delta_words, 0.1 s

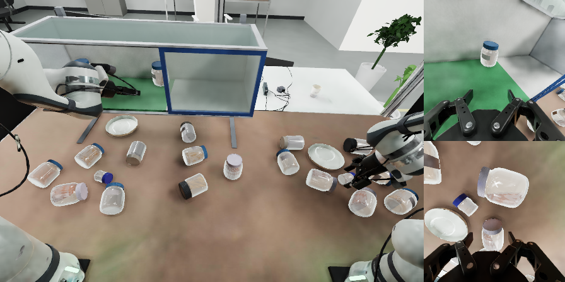R 604 710 501, -29 94 17, -42 3 -91, 88. L -354 512 828, 50 52 69, 86 -20 -47, 87. Camera 822, 2 71 71, 100 -3 0

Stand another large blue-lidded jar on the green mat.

R right 0 L left 1 down 9 near 39 tipnear 6 ccw 1 tipleft 1 open 1
